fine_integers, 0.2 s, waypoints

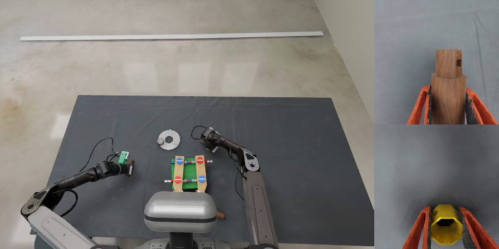R 567 -141 14, 12 -12 -99, -70 -71 0, 26. L 426 306 78, 34 -23 -91, -23 -96 15, 29. Camera 52 -24 1212, 50 1 -87, -1 -100 -2
56678,-14069,1366,28347,-11657,2456,2564,42642,30556,7817,28781,-2890,5532,2885

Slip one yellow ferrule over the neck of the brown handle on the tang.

56587,-14069,2345,28341,-11647,2450,0,42226,29493,8794,28283,-3397,5673,0
